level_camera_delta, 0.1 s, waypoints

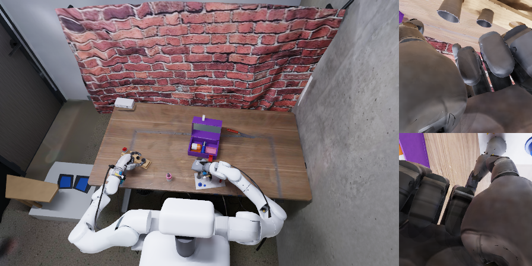R 23 1366 613, 19 97 18, 68 1 -73, 15, tips -57 -152 232, -54 -175 232, -28 -144 134, -8 -148 132, 10 -153 129. L -362 1353 696, 63 71 31, -41 -2 91, 49, tips -72 137 220, -72 196 220, -32 146 135, -10 144 129, 6 152 117. Camera 1440, 2 83 56, 100 -2 0

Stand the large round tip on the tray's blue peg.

R500500500500500500485 L480502494501497495502t500500500i500499500m500500500
